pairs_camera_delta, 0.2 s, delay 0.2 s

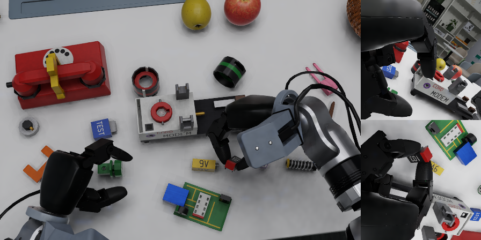R 89 69 729, -16 85 51, -85 -38 37, 14, tips 5 74 125, 4 95 121, -41 42 60. L -89 86 705, 75 -4 66, -19 94 28, 46, tips 3 -57 120, -1 -116 127, -40 -49 61. Camera 776, 0 -34 -94

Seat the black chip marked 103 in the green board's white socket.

R: position x=+8 y=+12 z=+15 rotation rx=+17.7 ry=-0.2 rz=-8.0 grip=-14 index index_x=+0 index_y=+0 index_z=+0 | L: position x=-3 y=-2 z=+0 rotation rx=+0.2 ry=-0.6 rz=-0.3 grip=+6 thumb thumb_x=+0 thumb_y=-1 thumb_z=+0 index index_x=+0 index_y=+1 index_z=+0
